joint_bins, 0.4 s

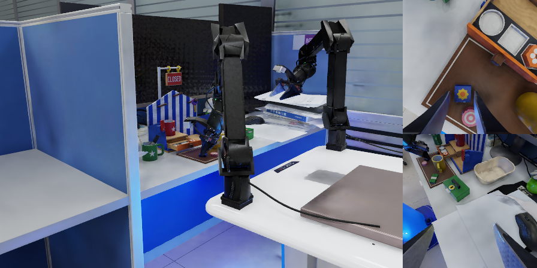R joints -40 90 68 -75 -54 -102, 285 -358 167, 43 66 -62, 84 -54 1, 87. L joints -46 110 70 -43 -24 -76, 297 91 22, 32 20 -93, 52 -85 0, 36. Camera -442 910 365, 65 -71 -25, -74 -68 0

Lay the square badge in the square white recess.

128 128 128 128 128 128 254 128 128 127 129 128 128 108
